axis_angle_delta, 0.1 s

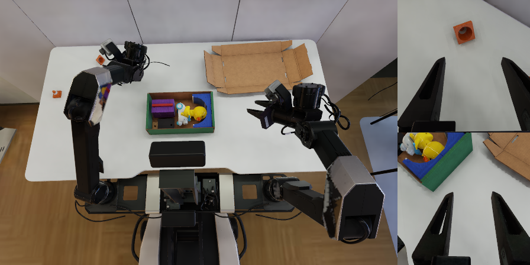R 250 -220 170, 53 60 -60, 68 -72 -13, 41. L 501 311 67, 57 68 -45, 73 -68 -10, 60. Camera -48 -36 820, 31 0 -95, -1 -100 0

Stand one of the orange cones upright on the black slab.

right gripper: 4.0
left position: 1.1 0.9 -1.3; rotation: 0.00 -0.28 0.96 6.8
